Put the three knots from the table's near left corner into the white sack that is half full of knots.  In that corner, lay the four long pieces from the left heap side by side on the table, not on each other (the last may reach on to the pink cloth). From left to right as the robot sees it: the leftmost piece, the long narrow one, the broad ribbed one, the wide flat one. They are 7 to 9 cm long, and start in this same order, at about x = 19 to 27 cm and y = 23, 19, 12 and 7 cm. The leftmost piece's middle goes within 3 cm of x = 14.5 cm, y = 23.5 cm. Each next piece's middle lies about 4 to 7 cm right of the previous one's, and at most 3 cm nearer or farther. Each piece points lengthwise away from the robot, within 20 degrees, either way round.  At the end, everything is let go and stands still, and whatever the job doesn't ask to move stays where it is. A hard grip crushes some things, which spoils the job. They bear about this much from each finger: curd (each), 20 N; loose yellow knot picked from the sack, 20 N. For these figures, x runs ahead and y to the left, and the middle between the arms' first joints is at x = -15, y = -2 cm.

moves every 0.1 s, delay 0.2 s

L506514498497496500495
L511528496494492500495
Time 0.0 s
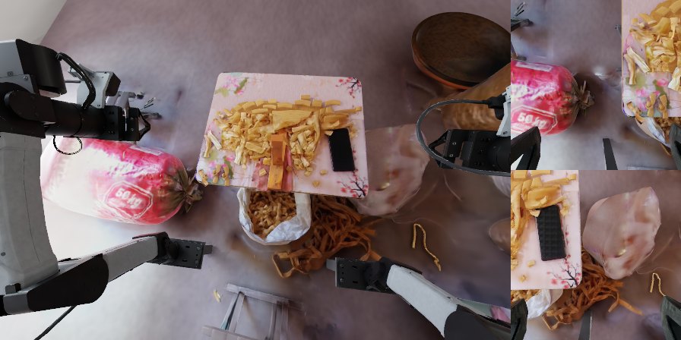C571 R596605294506587549599500488098 L418610315505589545600498491098

L514535494492490500494
L513534495493487501494
L512531496495484501494
L513533496495483501494
L513534496494482500494
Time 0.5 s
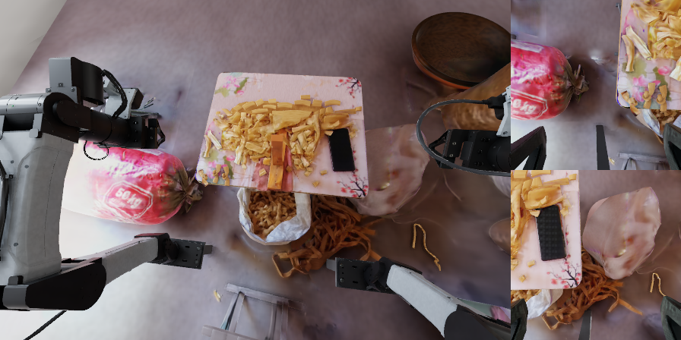C571 R596605294506587549599500488098 L424623312503594533600498497089

L512534496494482500494
L513536497494482500494
L513540497492482499494
L514542497492482499494
L514541497492482499494
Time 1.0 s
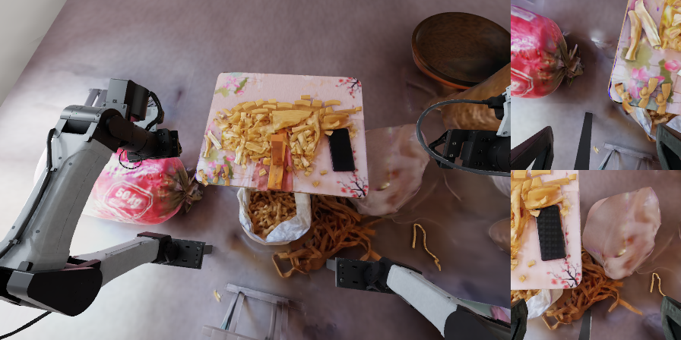C571 R596605294506587549599500488098 L431639309497598521599499515076

L515541496492482499494
L516540496492482498494
L514538496492483498494
L511528497494487498494
L511523497495489497494
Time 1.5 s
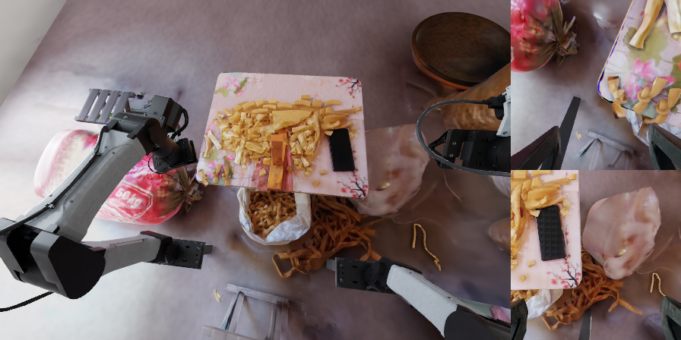C571 R596605294506587549599500488098 L437656307495600508594502533065

L511520496496491497494
L511520494495492497494
L509518493494493497494
L508515493495494498494
L507513493495495498494
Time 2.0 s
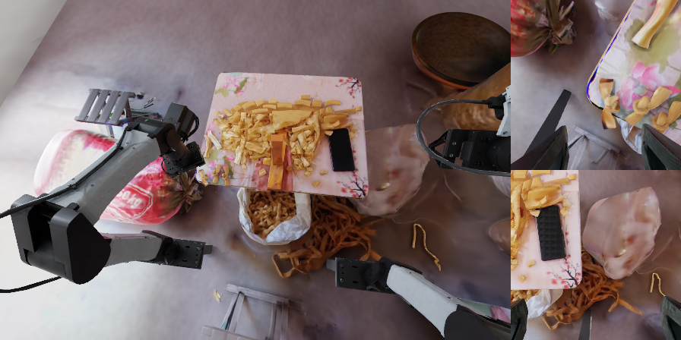C571 R596605294506587549599500488098 L440663307497600505591501542055

L506512492495495499494
L505512492495495499494
L505512492495496499494
L505511492495496499494
L503508492495497499494
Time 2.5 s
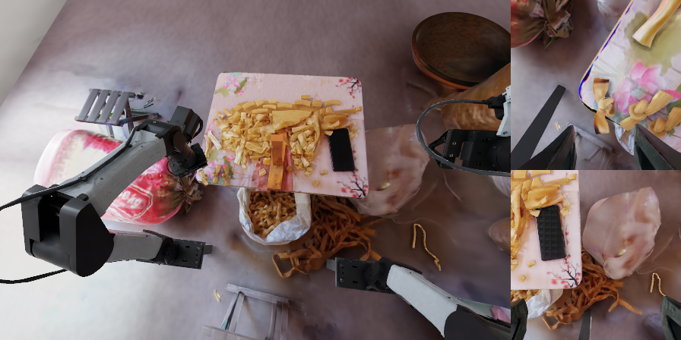C571 R596605294506587549599500488098 L442668307499600502588500547043

L502506493496498499495
L501504492496499500500
L501504492496499500500
L500504492496499500500
L500504492496499500500
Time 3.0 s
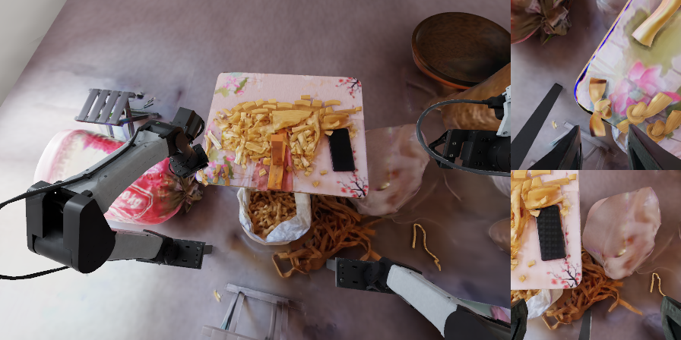C571 R596605294506587549599500488098 L443669307500600502588499548036

L500503492496499500500
L500502493497500500500
L500501495
L500500496
L499500498
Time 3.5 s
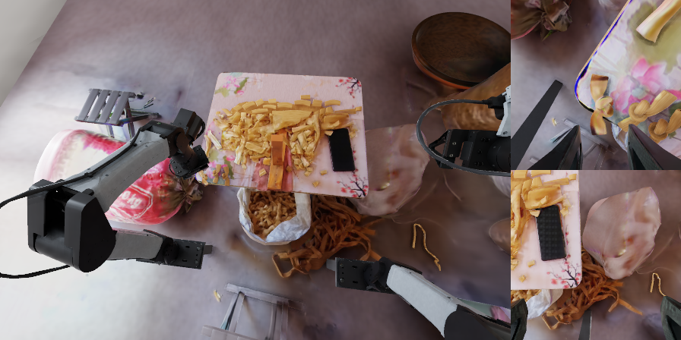C571 R596605294506587549599500488098 L443670305500600499587500549036

L499499499
hold
hold
hold
hold
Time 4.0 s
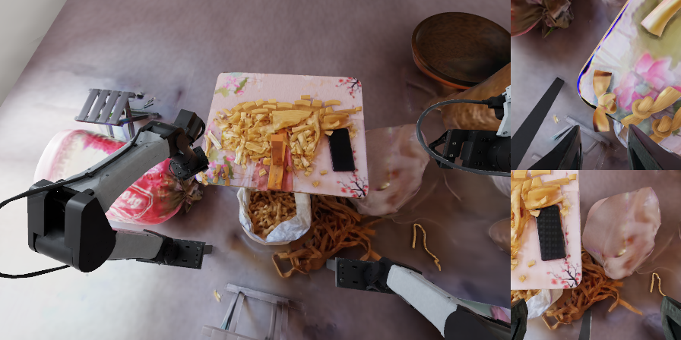C571 R596605294506587549599500488098 L443670305500600498587501549036

L502509500
L504517499
L505522499
L505517502
L504513506503499499500
L504511508503499499500
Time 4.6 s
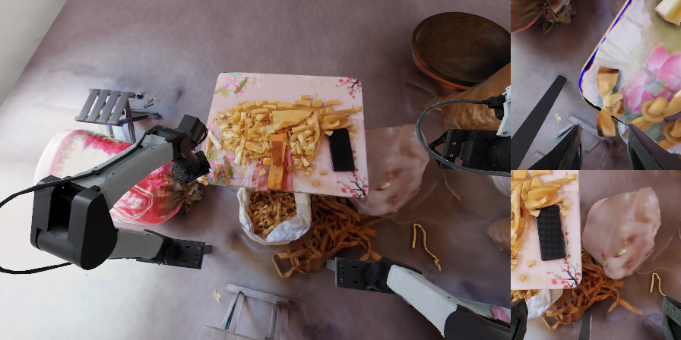C571 R596605294506587549599500488098 L443675302499600495588503548036

L503512507
L503512506
L503511505
L503511505
L503511505
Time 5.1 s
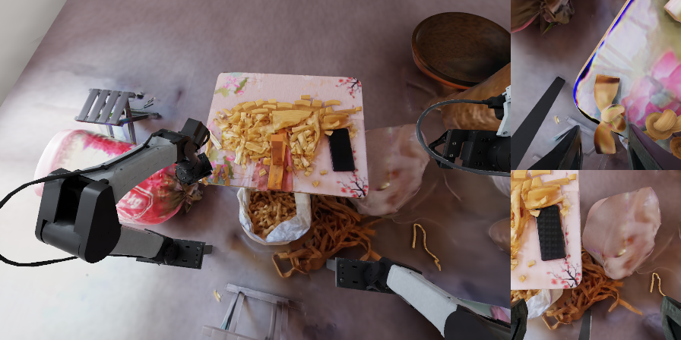C571 R596605294506587549599500488098 L444679303499600496588503548036

L502508505
L502505505
L502502505
L502502504
L502502503
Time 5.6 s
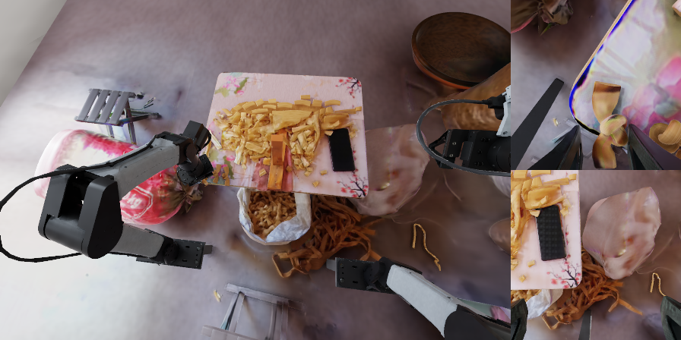C571 R596605294506587549599500488098 L444681303499600497588502548036

L502502503
L501502502
L501501502
hold
hold
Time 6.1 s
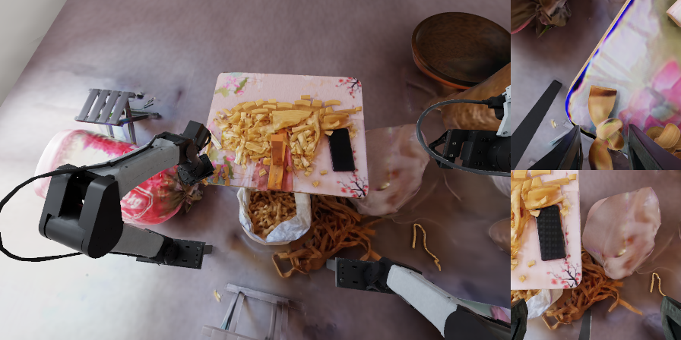C571 R596605294506587549599500488098 L444682304500600498587501548036

L501500500500500500495
L500500500500500500495
L500499500500500500494
L500499500500500500494
L500500500500500500494
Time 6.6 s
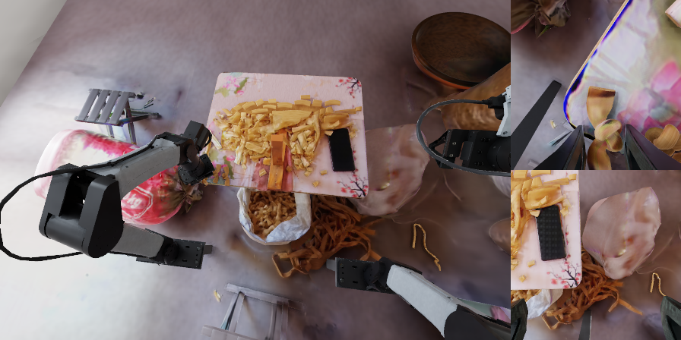C571 R596605294506587549599500488098 L444682304500600498587501549030

L500500500500500500494
L500500500500500500494
L500500500500500500494
L500500500500500500494
L500500500500500500494
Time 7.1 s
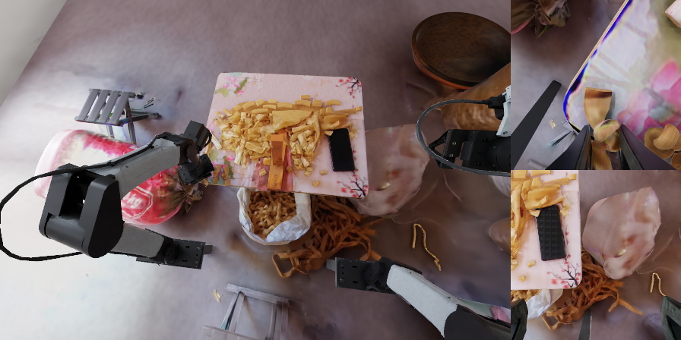C571 R596605294506587549599500488098 L444682304500600498587501549022

L500500500500500500495
L500500500500500500507
L500482500
L500465500
L500465501
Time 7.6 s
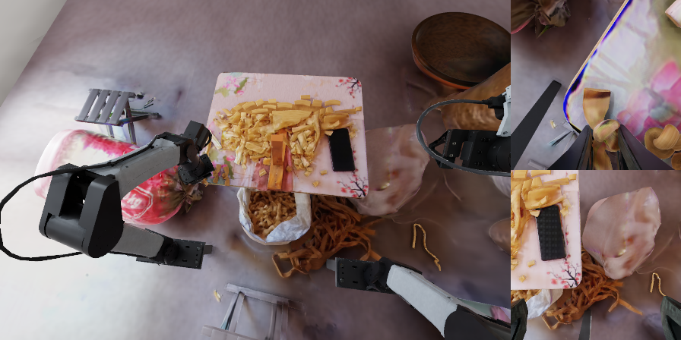C571 R596605294506587549599500488098 L444682304500600498587502549021

L500472502
L499485498
L498492496
L499492499
L500492501
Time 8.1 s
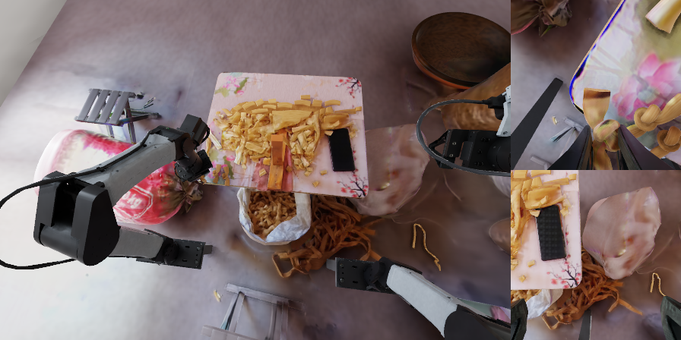C571 R596605294506587549599500488098 L444675304499600497587502549021

L500492502
L501493504
L501495504
L501498502
hold
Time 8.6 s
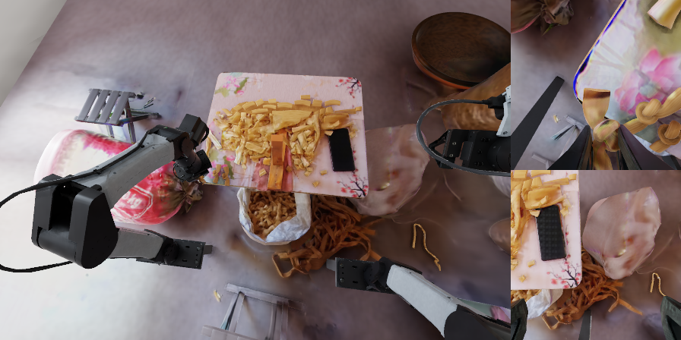C571 R596605294506587549599500488098 L444673304500600498587502549021

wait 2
L507500490501508501500
L514500478501516502500
L519500468501523503500
L517503463500525504500
L514505463499526506500
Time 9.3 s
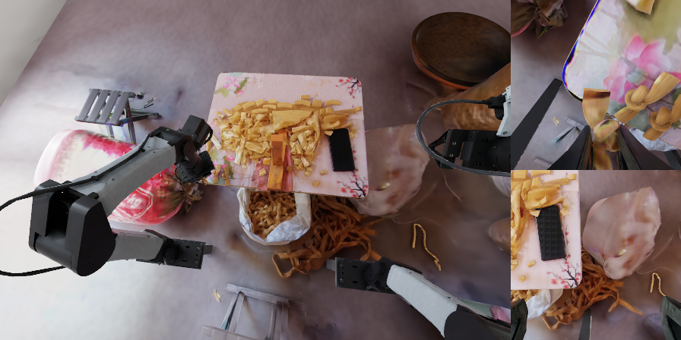C571 R596605294506587549599500488098 L450671300501600500593499538021

L512506463500526507500
L512506464500526507500
L511506464501526507500
L511507466501526507500
L511508466502526507500
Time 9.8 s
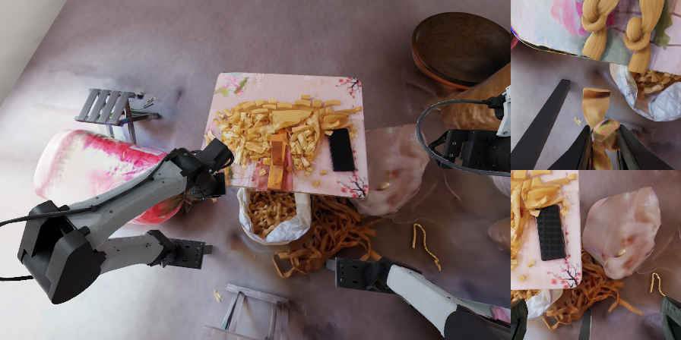C571 R596605294506587549599500488098 L459671285498600502600502504021

L512512469502525507500
L513515471503525506500
L515520476504525505500
L517525480504525505500
L518532486505525505500
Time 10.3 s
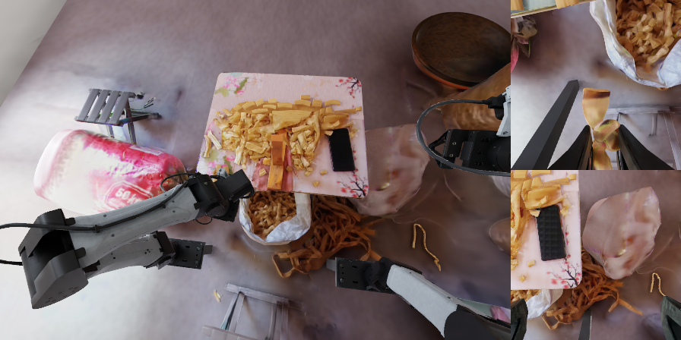C571 R596605294506587549599500488098 L467673271496600505595505470021

L519536490505526504500
L518540495506526503500
L519541499506527502500
L519542504506528501500
L519543506506528500500
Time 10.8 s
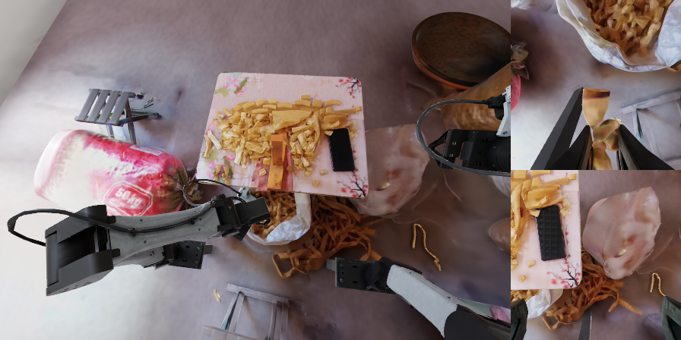C571 R596605294506587549599500488098 L475684265494599509580510441021

L519543508507529500500
L519543507507530499500
L519543507507531499500
L518543508506531499500
L520544509506523499500
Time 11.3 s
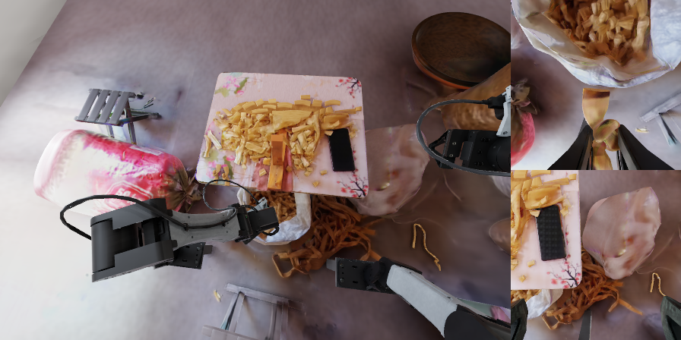C571 R596605294506587549599500488098 L482699266497599513557512419021

L521545509505516499500
L523544509504510498500
L528542512504507497500
L530541514504505496500
L527543514504503497500
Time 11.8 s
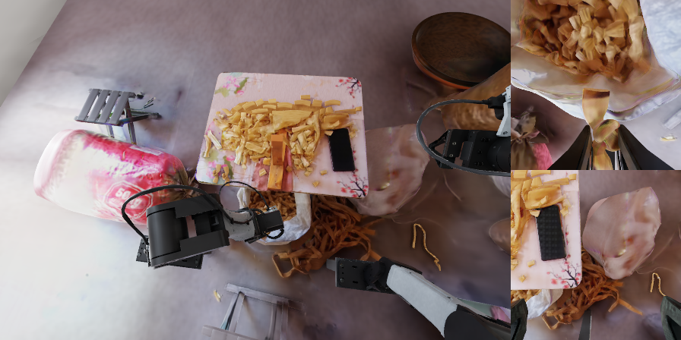C571 R596605294506587549599500488098 L488716267498599515541514410021

L517532511503502498500
L514532512503502499500
L514533514503502500500
L515539516
L509534514
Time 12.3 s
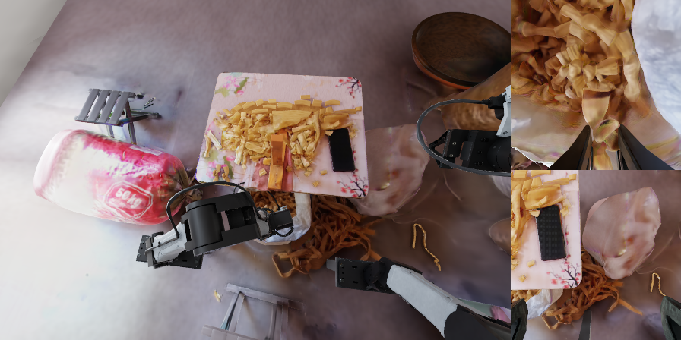C571 R596605294506587549599500488098 L498728271502599516539514409021

L505529512
L502525510
L502525510
L499523508
L496521507502501503500
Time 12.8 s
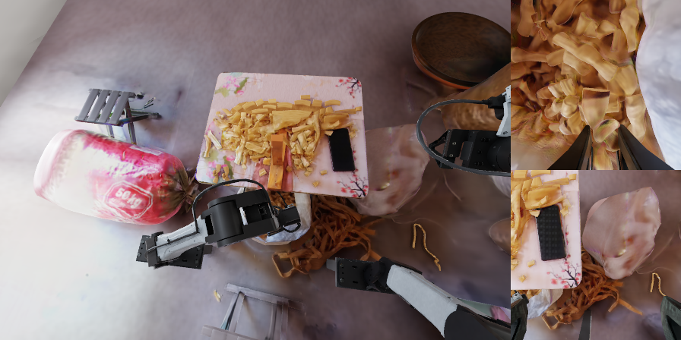C571 R596605294506587549599500488098 L505737274503599516539514409021

L494519506502501503500
L494519507502501503500
L492519507501500503500
L492519506501500503500
L491518505501500503500
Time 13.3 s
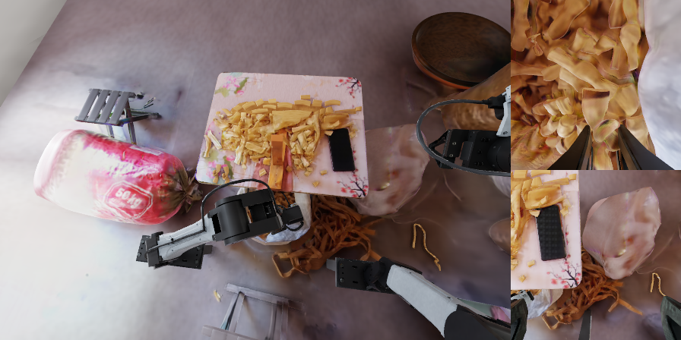C571 R596605294506587549599500488098 L508740276504599516539514409021

L490515503501501503500
L488514502501501503500
L488512502501501503500
L488512502501501503500
L488512502501501503500
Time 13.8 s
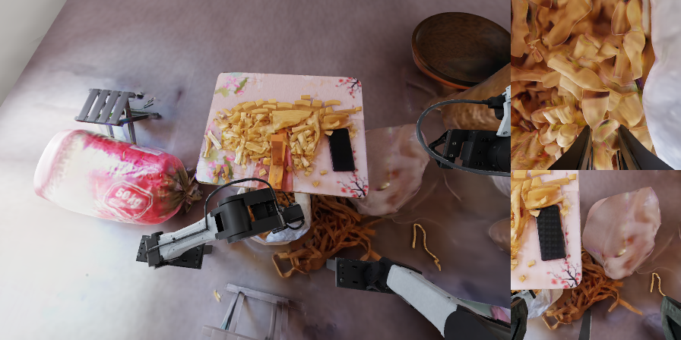C571 R596605294506587549599500488098 L508742276504599517539514409021

L488512502501501503500
L489511502501501503500
L492507502
L496502501
hold
hold
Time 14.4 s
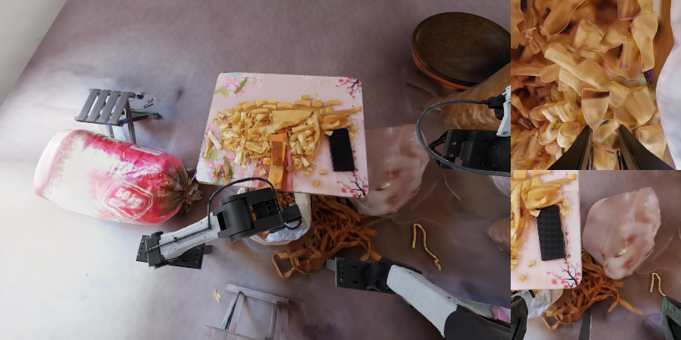C571 R596605294506587549599500488098 L506745277502599517538515409021

L498500499
hold
hold
hold
L500500499500500500517
L500500499500500500517
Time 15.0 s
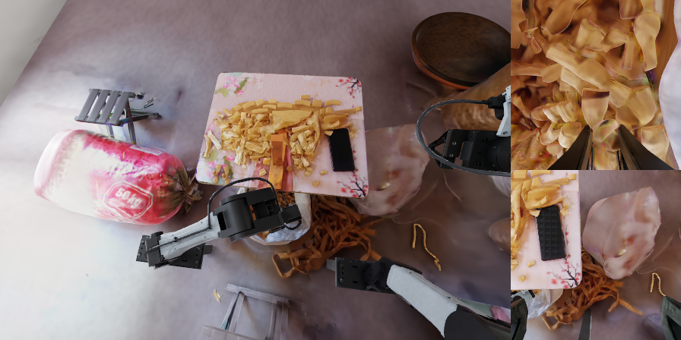C571 R596605294506587549599500488098 L505745277502598517538516409021

L500500500500500500510
hold
hold
hold
L491484494
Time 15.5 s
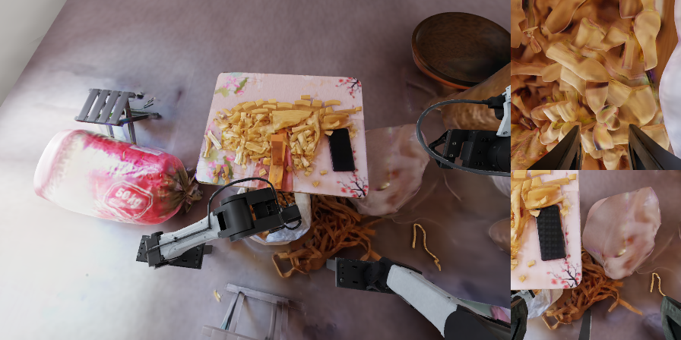C571 R596605294506587549599500488098 L505745277501598517538516409037

L481469489
L474450484
L483436485501499496500
L488431486502499494500
L483433485501499496500
L477435487
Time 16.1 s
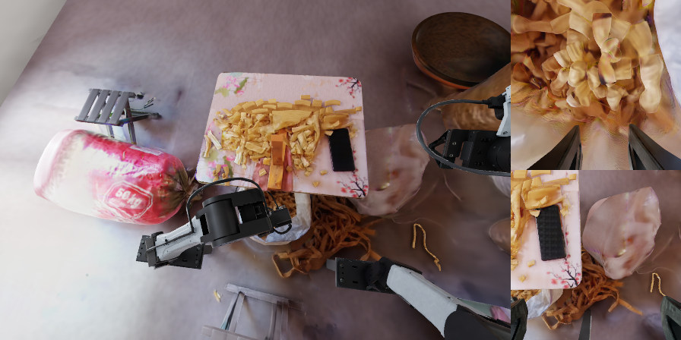C571 R596605294506587549599500488098 L493729271500599517537516408037

L473436488
L472435491498491501500
L470434491497483502500
L467435492495478503500
L462436491493475504500
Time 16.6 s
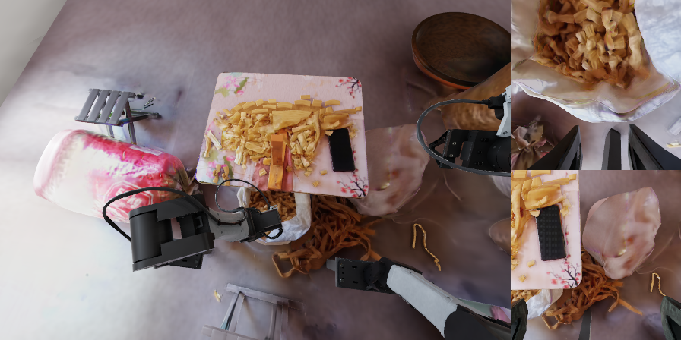C571 R596605294506587549599500488098 L486702268505598518542515410037

L457438498491473505500
L456439504490472504500
L462450514491475503500
L465462518491478503500
L469472520492482502500
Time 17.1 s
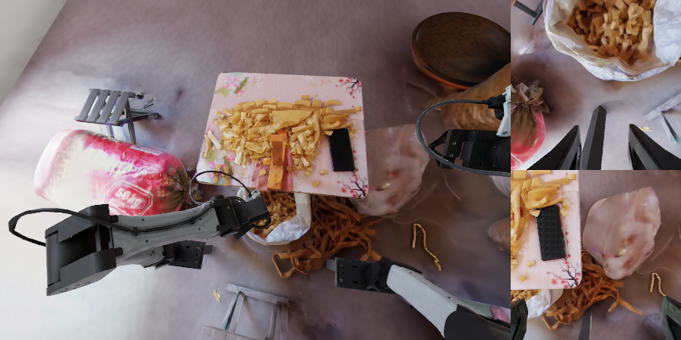C571 R596605294506587549599500488098 L474679272500599514568511427037

L474481525492484501500
L480485529494486498500
L485489534495487497500
L493493522495493497500
L495496524495493497500
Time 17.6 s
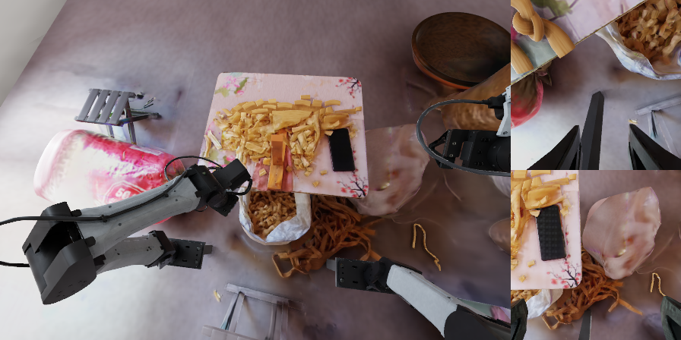C571 R596605294506587549599500488098 L462673285494600507585509448037

L494497528496492496500
L493498534496490495500
L495497528497492496500
L499496524498494495500
L502496521499495495500
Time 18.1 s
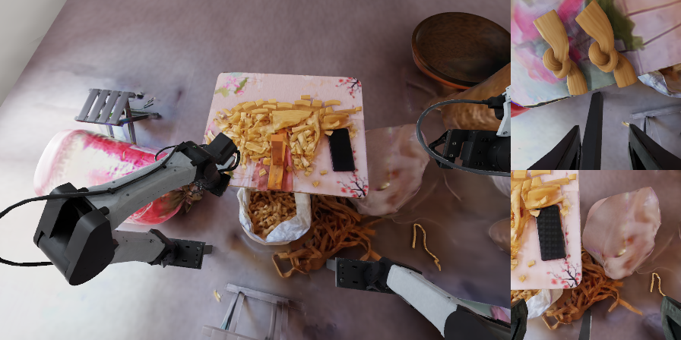C571 R596605294506587549599500488098 L456674296493600501592507461037

L501496521499495495500
L501496519499495495500
L503496516500496495500
L504495514500497496500
L504495513500497496500
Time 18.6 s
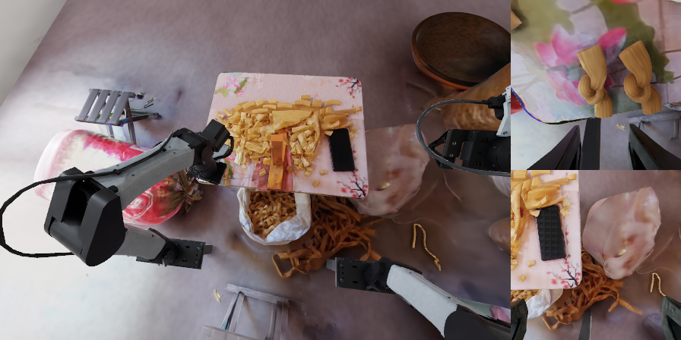C571 R596605294506587549599500488098 L454675303495600499594505468037

L504495513500497496500
L503495512500497496500
L503495511500497496500
L504495509500498496500
L505495507500499496500
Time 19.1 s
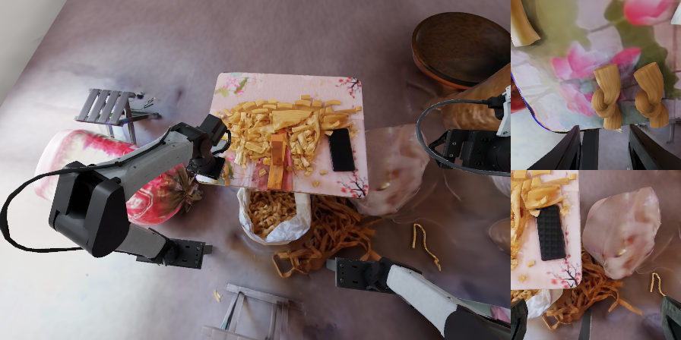C571 R596605294506587549599500488098 L453675306495600499596504471037

L506495505500500496500
L507495504500500496500
L507495504500500496500
L506495504500500496500
L505495504
L503497501
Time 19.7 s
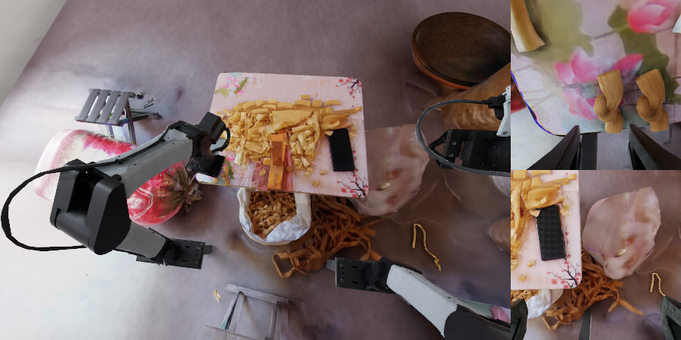C571 R596605294506587549599500488098 L454675307497600499596502472037

hold
L500500498
L499500498
hold
hold
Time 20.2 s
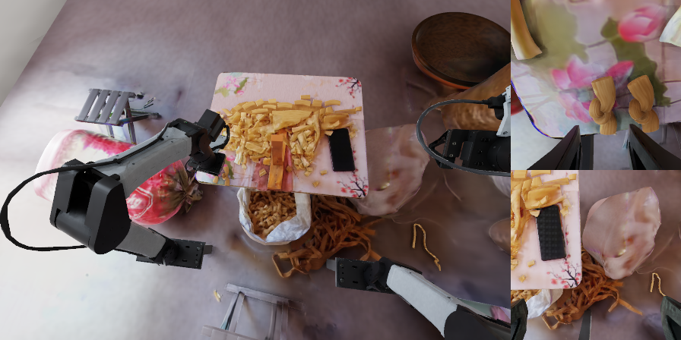C571 R596605294506587549599500488098 L455674308499600499596500472037

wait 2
L498505501500495501500
L497510502500489501500
L497514502500489501500
L497515502501491500500
L497515500501494500500
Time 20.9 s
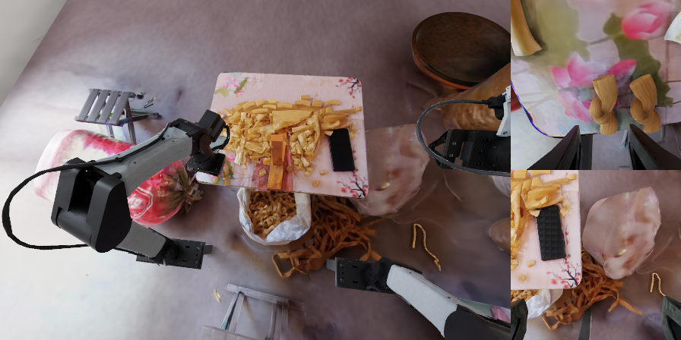C571 R596605294506587549599500488098 L454675308499600498597501476037

L497515499501495500500
L498515499501496501500
L498515499501496501500
L498514499500496500500
L499510499500497500500
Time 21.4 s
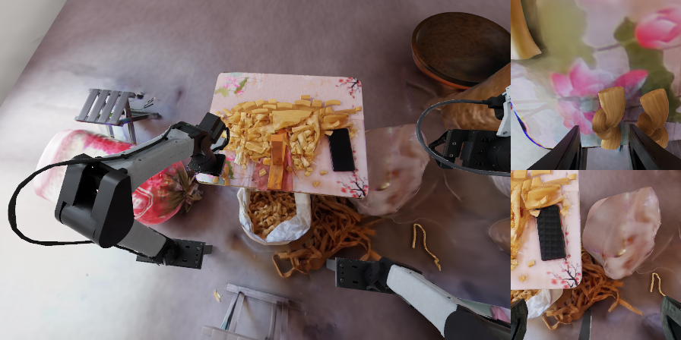C571 R596605294506587549599500488098 L454679308499600498598500480037

L499507499
L498506498
L498505498
L498505497
L498504497
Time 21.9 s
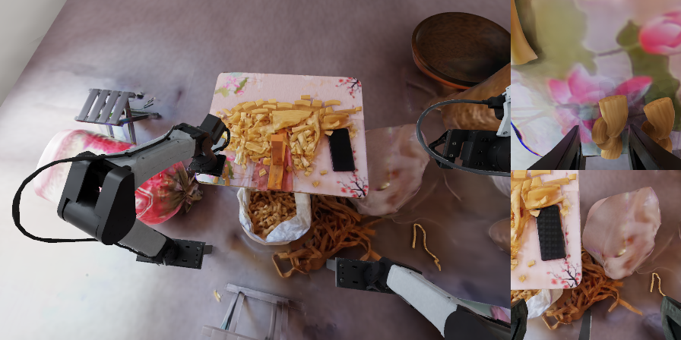C571 R596605294506587549599500488098 L454681309499600498598500481037

L498503499
hold
hold
hold
hold
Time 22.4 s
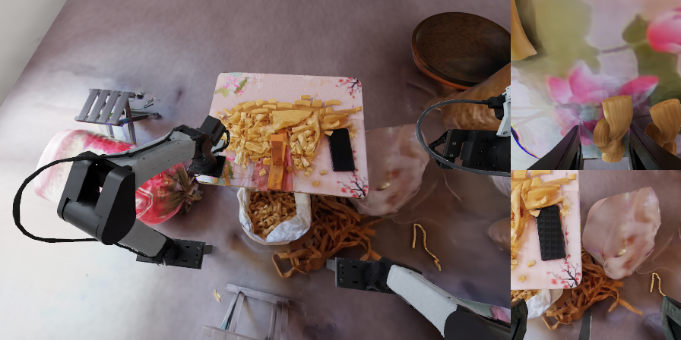C571 R596605294506587549599500488098 L454682308499600498598500483037

L500500499500500500495
L500500499500500500495
L500500499500500500494
L500499500500500500494
L501499500500500500494
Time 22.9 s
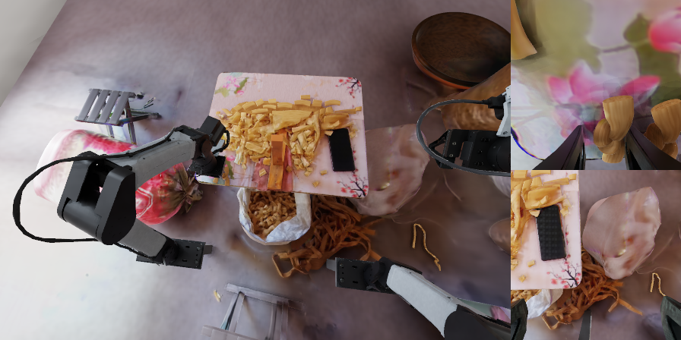C571 R596605294506587549599500488098 L453682308499600498598500483032

L501499500500500500494
L500499500500500500494
L500499500500500500494
L500499500500500500494
L500499500500500500494
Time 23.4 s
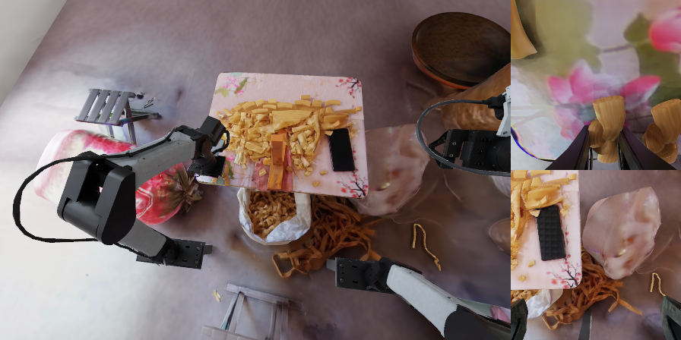C571 R596605294506587549599500488098 L453682308499600498599500483022

L500499500500500500495
L500499500500500500507
L500482500
L500464500
L501465501
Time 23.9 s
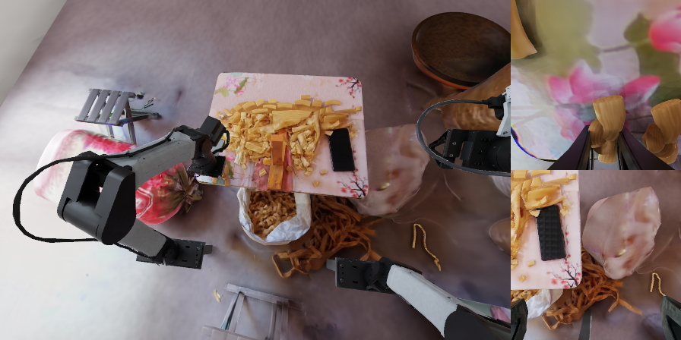C571 R596605294506587549599500488098 L453682307499600498599501483021

L502472503
L500486500
L499493498
L500494500
L501494502
